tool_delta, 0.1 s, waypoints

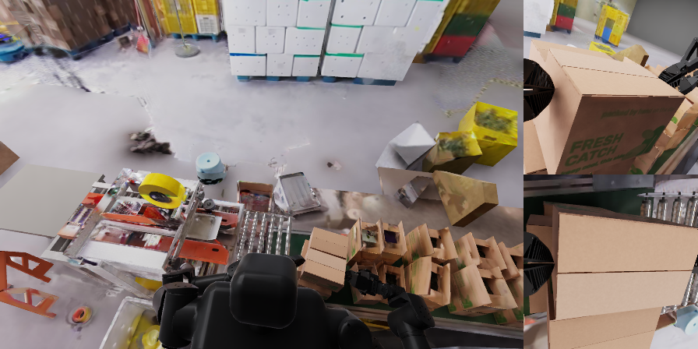R 399 1106 305, -36 80 47, 29 -38 88, 0. L 197 1109 377, 87 35 35, -15 87 -48, 0. Camera 1472, 1 78 63, 100 -1 0

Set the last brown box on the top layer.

R501502507500504499500 L516501516501506501500
